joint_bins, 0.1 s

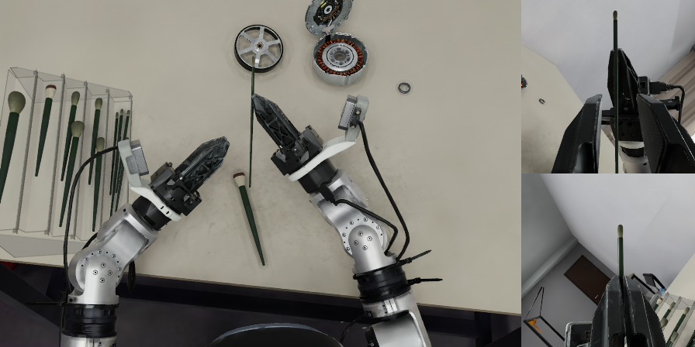R joints -34 -7 6 10 76 18 17, 403 -7 228, 69 58 43, 63 -18 -76, 3. L joints -27 26 -3 5 -82 36 -27, 360 46 200, 56 -77 31, -66 -18 73, 25. Camera 0 4 849, 44 -1 -90, -7 -100 -2

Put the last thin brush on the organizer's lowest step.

128 128 128 128 128 128 128 0 128 128 128 128 128 128 128 81
